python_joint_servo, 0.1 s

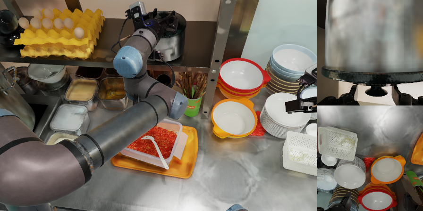R joints 44 -127 109 -94 -70 -42, 374 -366 428, 50 -1 -87, 0 100 -1, 88. L joints 53 -74 94 -196 -72 -1, 729 35 519, 95 -31 -6, 31 95 0, 61. Camera -16 7 957, 60 6 -80, 4 -100 -5
right.servo_j([0.766, -2.212, 1.908, -1.642, -1.213, -0.730])
right.gripper.move(0.088)
left.servo_j([0.934, -1.288, 1.640, -3.417, -1.250, -0.011])
left.gripper.move(0.061)

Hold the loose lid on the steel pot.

left.servo_j([0.938, -1.276, 1.631, -3.427, -1.253, -0.005])
left.gripper.move(0.062)
